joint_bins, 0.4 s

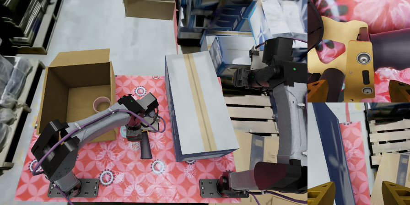R joints -6 90 100 -71 0 0, 364 -350 272, 48 -6 -87, -12 -99 0, 47. L joints -47 106 78 -61 -1 40, 232 62 65, 2 0 -100, -100 -4 -2, 62. Camera -7 2 850, 43 -2 -90, 0 -100 2

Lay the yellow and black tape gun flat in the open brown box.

128 128 128 128 128 128 128 128 129 129 127 129 128 169
